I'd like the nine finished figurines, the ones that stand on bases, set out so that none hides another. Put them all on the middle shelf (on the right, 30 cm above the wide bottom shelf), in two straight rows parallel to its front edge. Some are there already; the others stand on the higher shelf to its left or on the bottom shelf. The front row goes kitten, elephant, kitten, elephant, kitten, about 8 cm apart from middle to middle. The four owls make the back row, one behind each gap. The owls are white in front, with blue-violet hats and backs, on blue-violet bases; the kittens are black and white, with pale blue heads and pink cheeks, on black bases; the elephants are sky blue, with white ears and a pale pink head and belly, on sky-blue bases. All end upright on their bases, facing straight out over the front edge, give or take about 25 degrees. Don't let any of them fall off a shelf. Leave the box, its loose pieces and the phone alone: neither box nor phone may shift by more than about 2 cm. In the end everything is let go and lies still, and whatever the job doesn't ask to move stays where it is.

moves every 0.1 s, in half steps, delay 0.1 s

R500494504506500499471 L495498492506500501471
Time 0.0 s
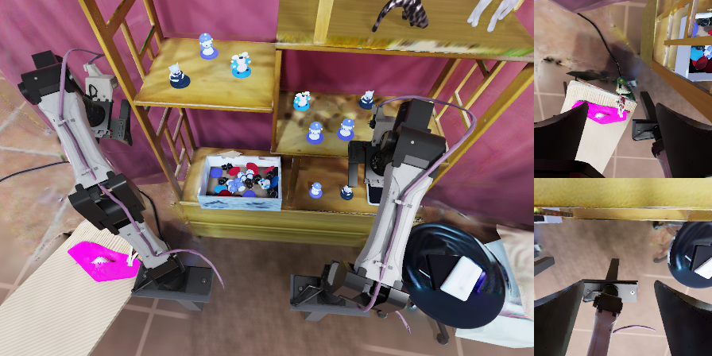C557 R562650347502589546600501494087 L399651381506589545600498491087

R499490506512500499471 L493496487510500501471
R497480510520500498483 L489488475520500502483
R493474511526500499500 L488474465530502501500
R491464511534500500500 L491464455540504500500
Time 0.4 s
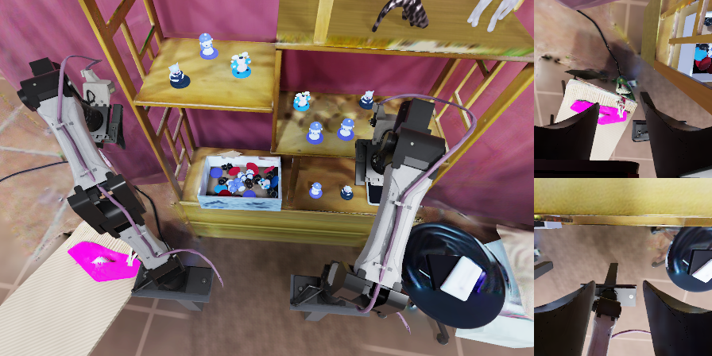C557 R563649349503586551600499494058 L397654379505588547600497494058

R489462513538500502500 L495462452546506499500
R488458515540500502500 L507462451552510499500
R486458516543500504500 L519462450554512498500
R486458516543500504500 L545456453556516498500
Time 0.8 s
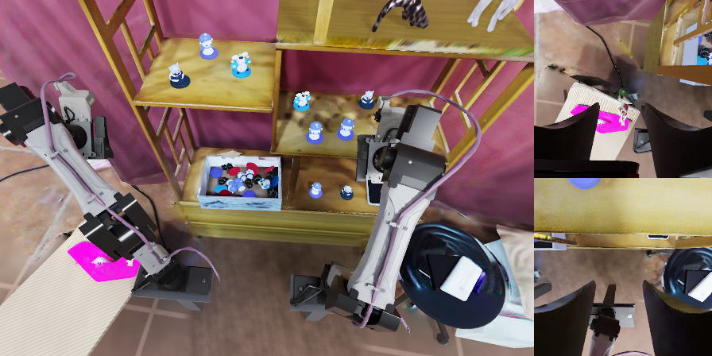C557 R563642353506573569600498494058 L393651369503577564600497498058

R485458514541500506500 L566450461556518498500
R485462512537500506500 L584444475550520501500
R487468511533500507500 L593444486542520502500
R487474509529500507500 L593448490534520500500
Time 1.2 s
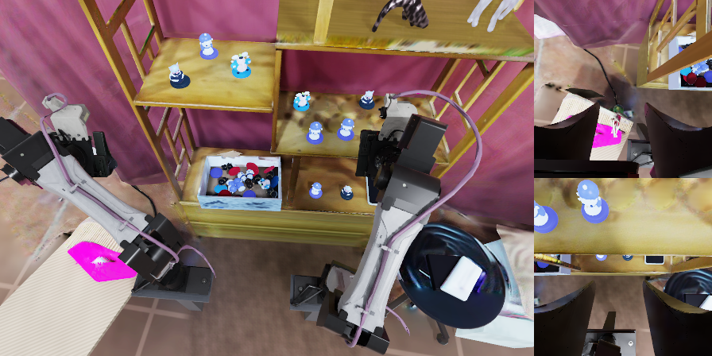C557 R563636356507555584600498494058 L401646361506561579600497495058

R489474509529500507500 L592452494526516499500
R489472509529500505500 L594454498518514496500
R489472507529498505500 L594458498512510495500
R489468509533498505500 L587458503508506495500
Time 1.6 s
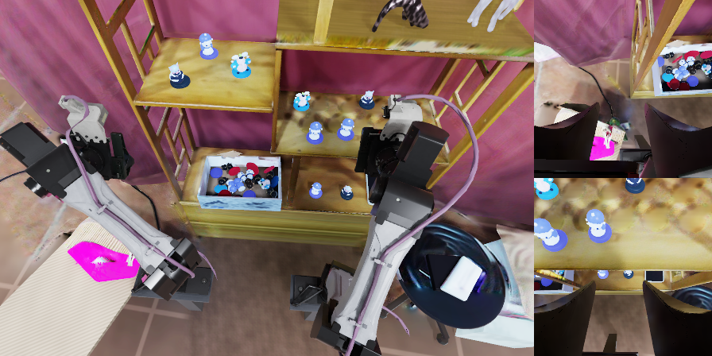C557 R562631359507540592600498493058 L415639359511551585599500487058

R489464511537498504500 L577460504
R488476505525498505500 L567462503498492496500
R490492499511500507500 L553462505496486496500
R492496497505500508500 L539458504498478498500
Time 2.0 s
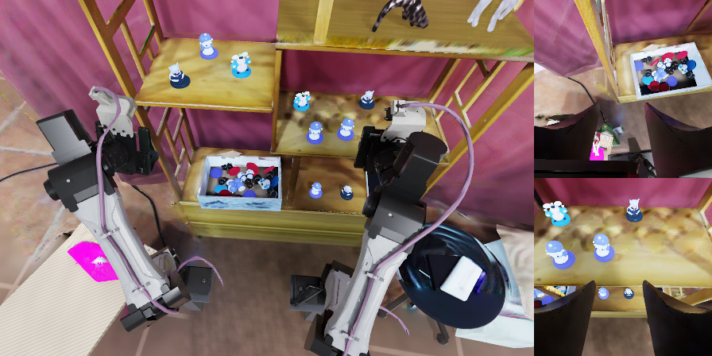C557 R561625360507523597600498493058 L431635360520551584597500477058

R496500498503500506500 L531456507502476500500
R498498498 L525456507504472500500
R496496498 L523454508506472499500
R496496498 L521450506510470499500
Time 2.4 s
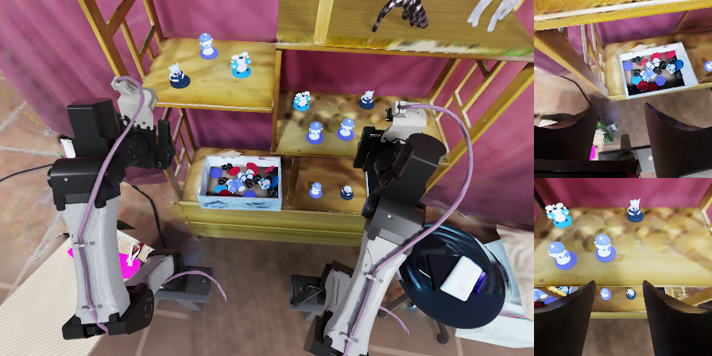C557 R561626360507522597600500493058 L441631361520553582597499477058

R496496498 L519448504514470499500
L516444498518468498500
L515442494520470496500
L512432495527470493500
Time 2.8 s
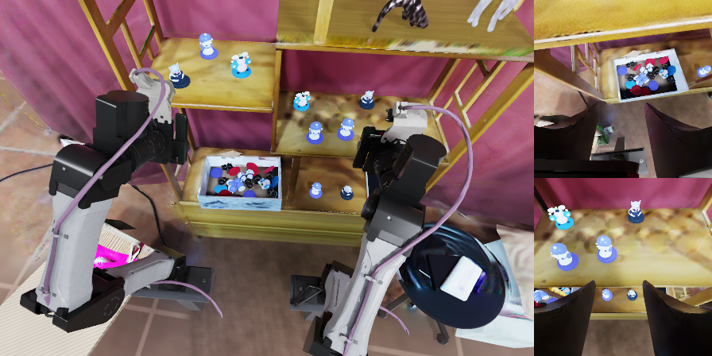C557 R560625360506521597600501493058 L450626360517551584598501479058

L509426493535472492500
L505418493543474489500
L500412496549476489500
L490408505553480486500
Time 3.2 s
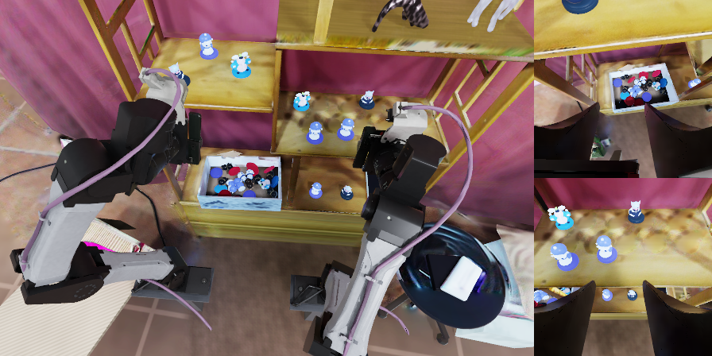C557 R560625360506521598600501493058 L459618358517538591598503480058

L481416508549482489500
L470452505532484501500
L470466503527490507500
L476466502525496505500
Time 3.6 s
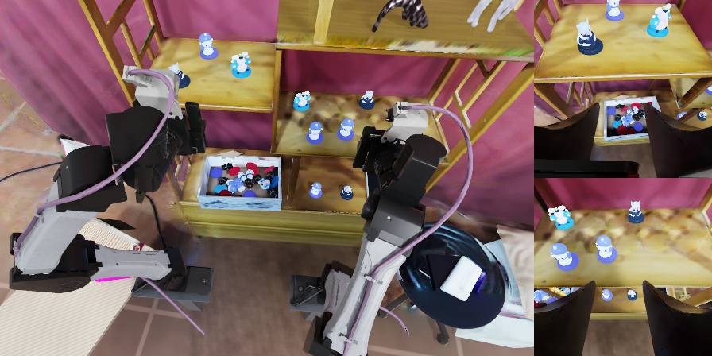C557 R560625360506521598600501493058 L461606359515514598599496485058

L486472503523500510500
L488478501519502510500
L488482501517502510500
L490482501515502508500
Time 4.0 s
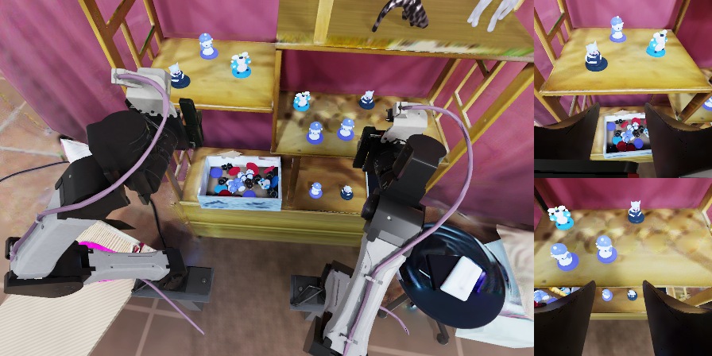C557 R560625360506521598600501493058 L460601361515501599599496485058

L492482501515504507500
L496480500515504507500
L494484501513504507500
L494490499509504507500
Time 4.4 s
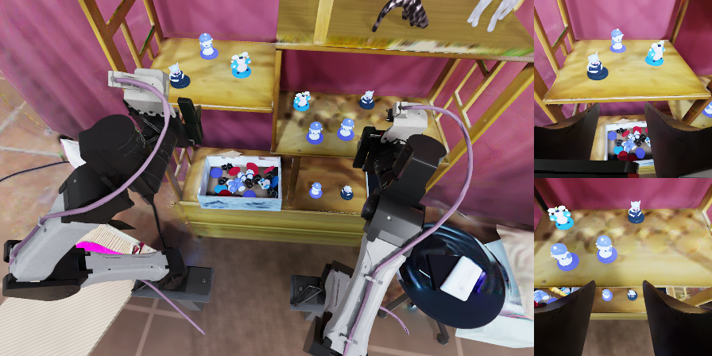C557 R560625360506521598600501493058 L460599361515494599599498485058

L496494496505504506500
L496492496
L496492496
L496492496
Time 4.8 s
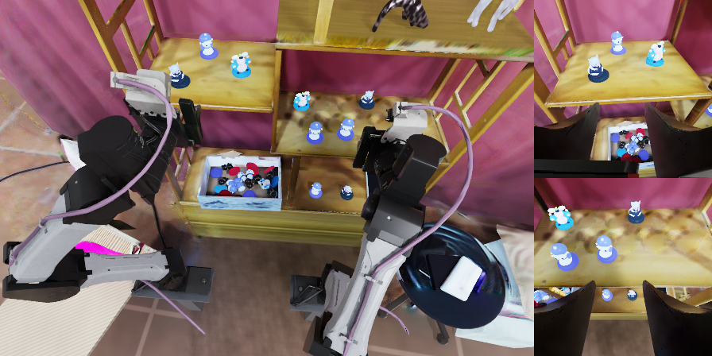C557 R560625360506521598600501493058 L460599361516493598599501484058

L496492496
L496494498
L498496498
hold
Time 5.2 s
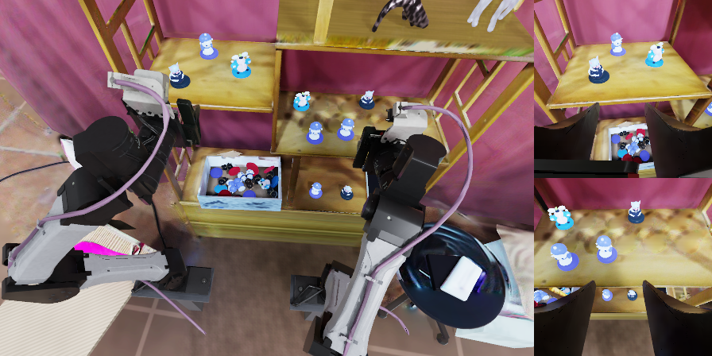C557 R560625360506521598600501493058 L459598361517492598599501483058

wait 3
R497502512
R493506525502502500500
R485514548502504500500
R486522560502510504500
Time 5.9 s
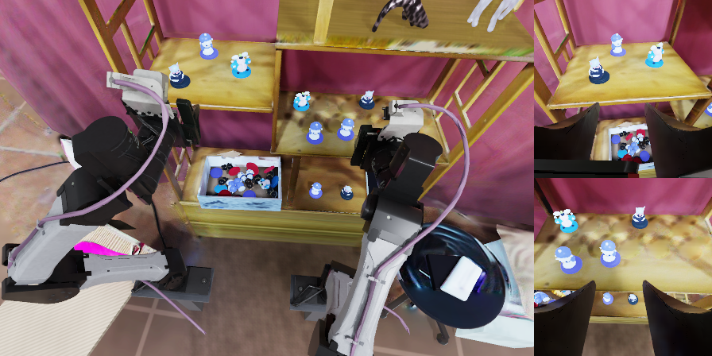C557 R558624363504518598600499496058 L459598361517492598599501483058

R499522548498514504500
R507526544496518504500
R504520540498518504500
R500516538498514504500
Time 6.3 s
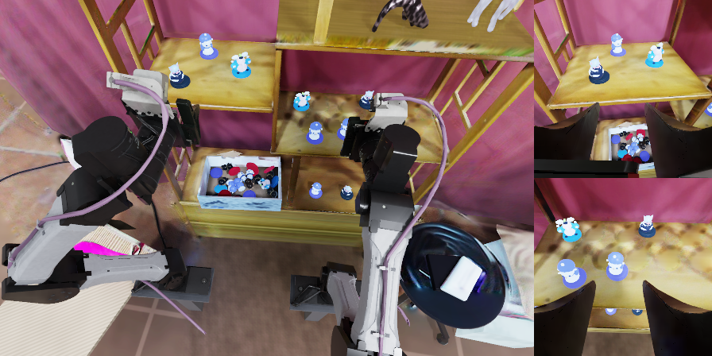C557 R555626370504516599600499496058 L459598361517492598599501483058

R502518534498514504500
R503516530498512502500
R500516522498510502500
R502512520498510502500
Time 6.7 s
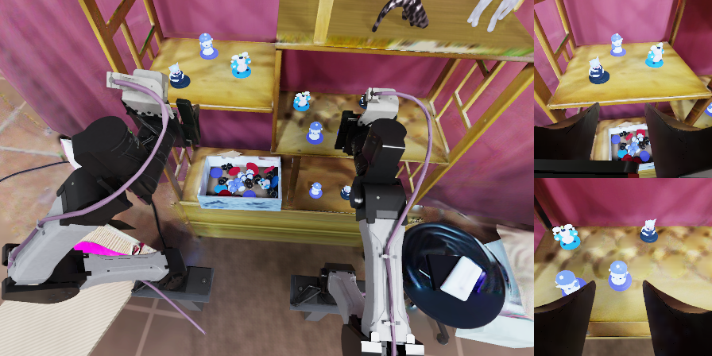C557 R554627376508514599600500492058 L459598361517492598599501483058

R500512520498508502500
R498512520498508502500
R498512520498506502500
R499512514496506502500
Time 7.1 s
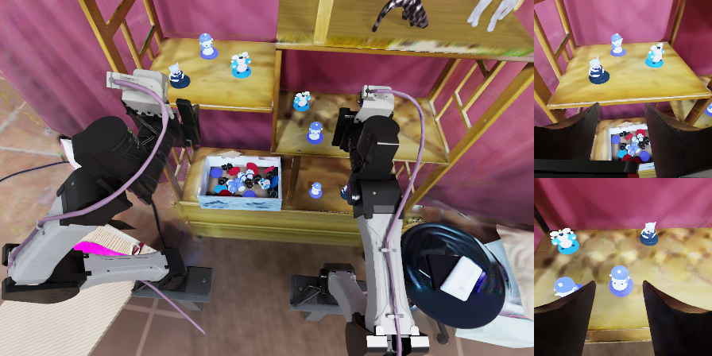C557 R553628378510514599599499490058 L459598361517492598599501483058

R501512510496504502500
R501510506
R500506504
R500506504
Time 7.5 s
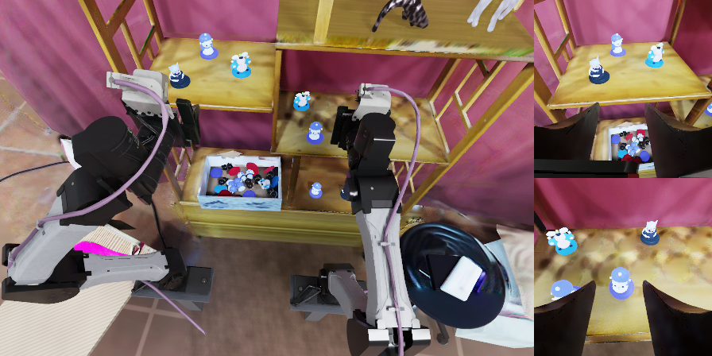C557 R553629380511515598599499489058 L459598361517492598599501483058

R500506504
R500506504
R500504502
hold
hold
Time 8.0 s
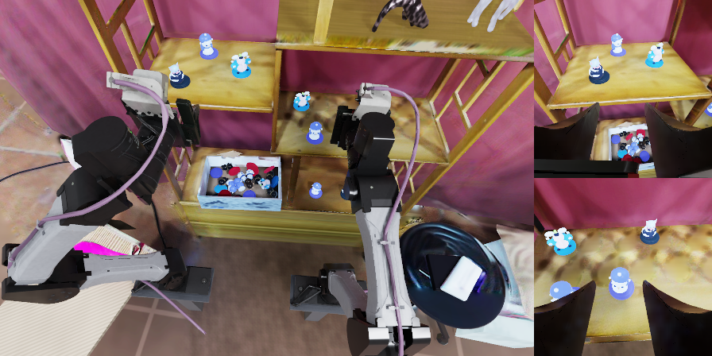C557 R553630380512516598599500488058 L459598361517492598599501483058

hold
R502518516
R503530530
R504540536
R504532524
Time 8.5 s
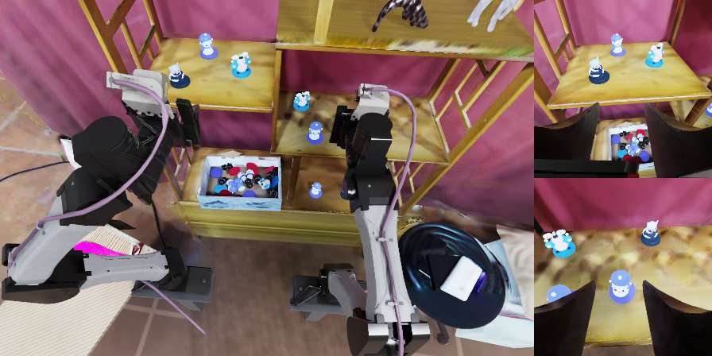C557 R553632383512515598599500488058 L459598361517492598599501483058

R504526518
R504512516
R506514517
R506518517
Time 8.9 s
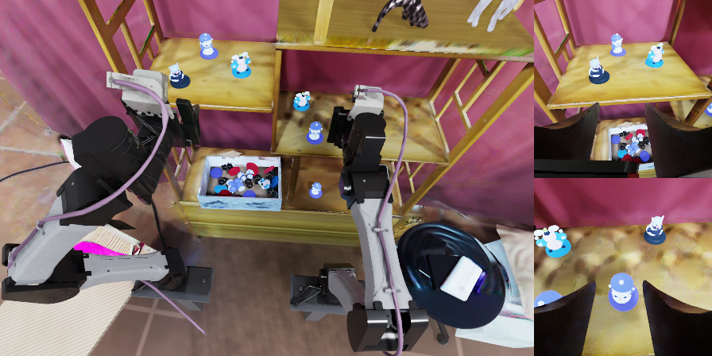C557 R553636387512516598599500488058 L459598361517492598599501483058

R506516515
R505514514
R507512511
R507514511
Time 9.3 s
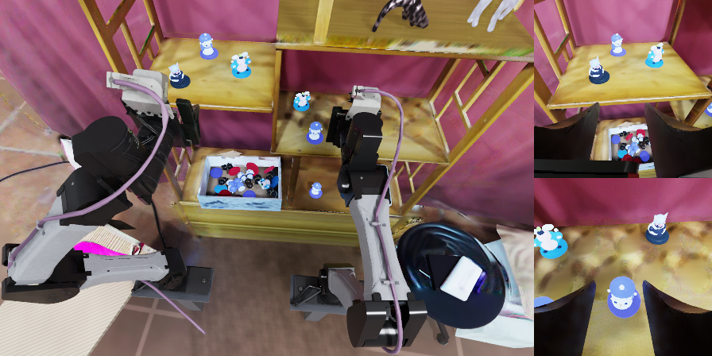C557 R553639389512516598599500488058 L459598361517492598599501483058

R507510509
R505506506
R504500504
R506498501
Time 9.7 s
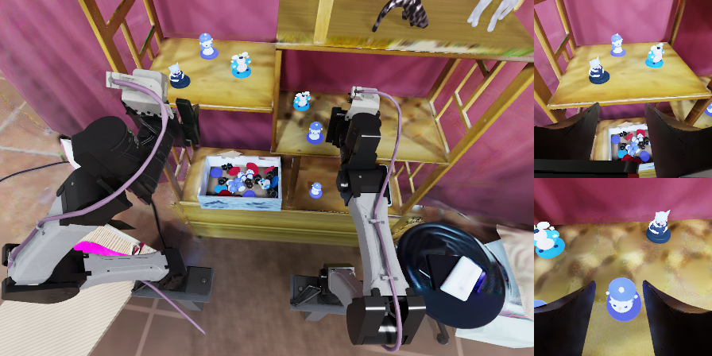C557 R553641390512517598599500487058 L459598361517492598599501483058

R506498501
R504498502
hold
hold
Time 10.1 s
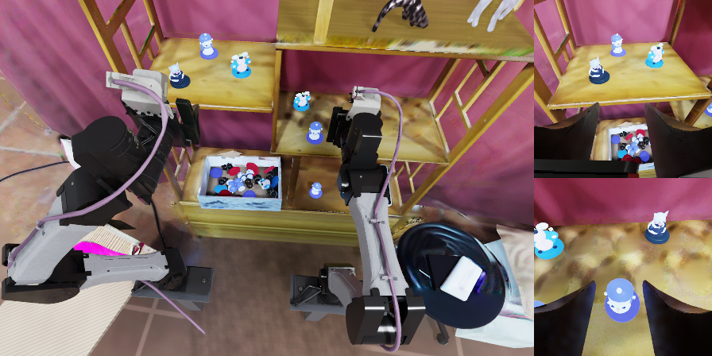C557 R554640391512516598599500488058 L459598361517492598599501483058

hold
hold
hold
hold
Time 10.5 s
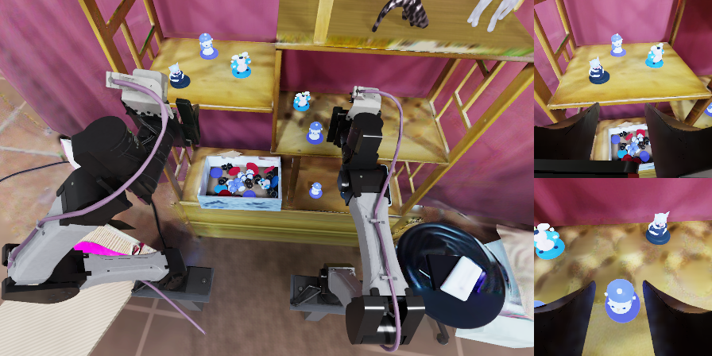C557 R554640391512516598599501488058 L459598361517492598599501483058

R502502500500502500460
R502502500500502500460
R502502500500502500473
R500502500500500500483
